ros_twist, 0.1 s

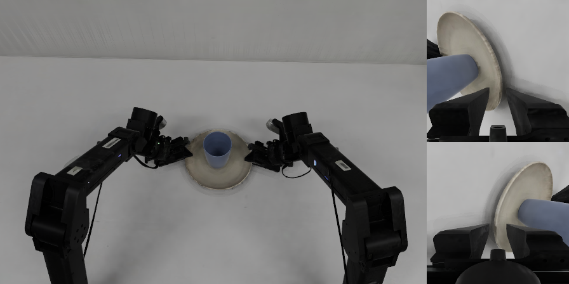R 420 -95 26, 15 65 -74, 0 75 66, 28. L 428 95 26, 19 -64 -75, -2 76 -65, 26. Camera 12 -10 881, 48 3 -88, 4 -100 -1

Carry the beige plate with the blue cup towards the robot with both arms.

right_twist: {linear: {x: 0.003, y: -0.008, z: 0.004}, angular: {x: 0.00, y: 0.00, z: 0.00}}
right_gripper: {position: 0.027}
left_twist: {linear: {x: -0.002, y: 0.006, z: -0.002}, angular: {x: -0.03, y: -0.02, z: 0.01}}
left_gripper: {position: 0.027}
